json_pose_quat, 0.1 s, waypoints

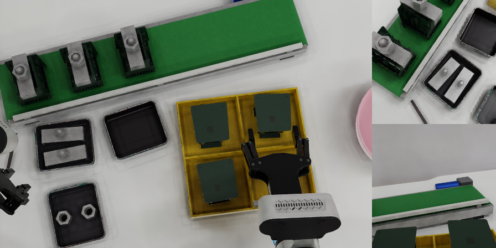R 333 -140 46, 88 -13 -45, -15 -99 0, 61. L 339 239 117, 14 -20 -97, -82 -57 0, 25. Camera 166 35 950, 23 -5 -97, -22 -97 0
{"right": {"position": [0.333, -0.140, 0.046], "rotation": [0.038, 0.849, -0.066, 0.522], "gripper": 0.061}, "left": {"position": [0.339, 0.239, 0.117], "rotation": [0.055, 0.879, -0.461, 0.108], "gripper": 0.025}}

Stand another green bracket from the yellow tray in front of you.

{"right": {"position": [0.354, -0.145, 0.039], "rotation": [0.045, 0.848, -0.078, 0.522], "gripper": 0.062}, "left": {"position": [0.339, 0.239, 0.118], "rotation": [0.056, 0.880, -0.458, 0.109], "gripper": 0.024}}
